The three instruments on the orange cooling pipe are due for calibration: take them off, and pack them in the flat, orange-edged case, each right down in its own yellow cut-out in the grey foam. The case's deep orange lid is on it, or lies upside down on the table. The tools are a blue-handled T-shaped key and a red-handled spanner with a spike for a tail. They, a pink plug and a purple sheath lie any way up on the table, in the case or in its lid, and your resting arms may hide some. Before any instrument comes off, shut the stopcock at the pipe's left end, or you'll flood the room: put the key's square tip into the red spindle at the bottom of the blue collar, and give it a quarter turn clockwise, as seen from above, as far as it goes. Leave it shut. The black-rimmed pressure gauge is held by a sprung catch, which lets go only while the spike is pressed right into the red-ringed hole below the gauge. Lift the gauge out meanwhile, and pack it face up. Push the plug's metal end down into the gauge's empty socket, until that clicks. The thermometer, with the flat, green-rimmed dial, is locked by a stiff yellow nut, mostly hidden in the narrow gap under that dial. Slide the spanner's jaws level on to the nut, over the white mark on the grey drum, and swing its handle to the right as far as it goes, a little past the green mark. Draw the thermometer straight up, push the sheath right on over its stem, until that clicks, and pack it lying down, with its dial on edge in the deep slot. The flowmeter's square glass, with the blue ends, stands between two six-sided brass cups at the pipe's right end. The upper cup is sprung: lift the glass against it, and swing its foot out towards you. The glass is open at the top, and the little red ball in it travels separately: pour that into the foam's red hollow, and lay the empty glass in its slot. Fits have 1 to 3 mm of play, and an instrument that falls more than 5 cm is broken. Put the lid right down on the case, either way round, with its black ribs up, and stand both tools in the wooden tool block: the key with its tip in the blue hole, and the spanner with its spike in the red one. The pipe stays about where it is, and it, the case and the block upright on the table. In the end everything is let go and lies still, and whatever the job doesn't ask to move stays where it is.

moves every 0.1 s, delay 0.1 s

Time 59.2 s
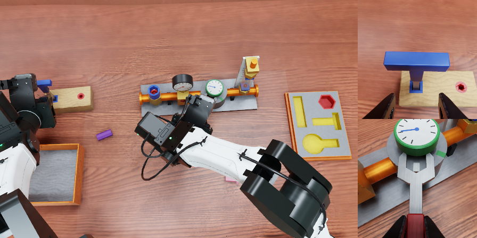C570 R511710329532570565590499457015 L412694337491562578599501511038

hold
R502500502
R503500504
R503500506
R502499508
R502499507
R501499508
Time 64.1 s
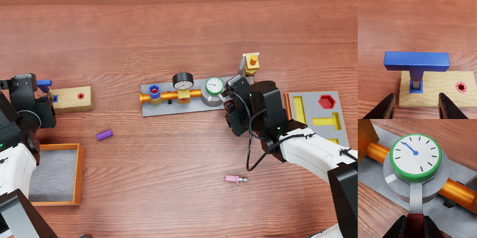C570 R531710338459572556580499560015 L412694337491562578599501511038

R504500498500485500490
R502500497501488500490
R501500496501492501490
R500500495500494501490
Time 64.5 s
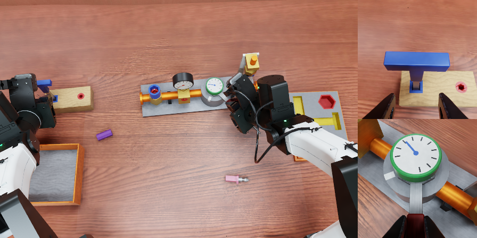C570 R532710338454572552573498568015 L412694337491562578599501511038

R499500494500495501490
R499500495500496501490
R499500494500496501490
R499500495500497501490
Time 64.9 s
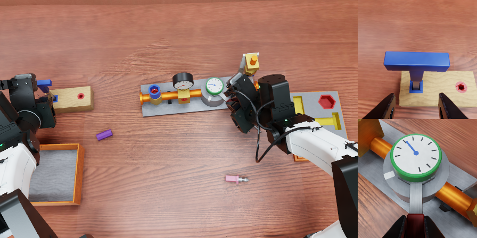C570 R532710338454572552573497569015 L412694337491562578599501511038

R500500495
R500500495
R500500495
R499500495
R500500495
R499500495
R500500497500496501490
R502500498500495501490
R502500500500494501490
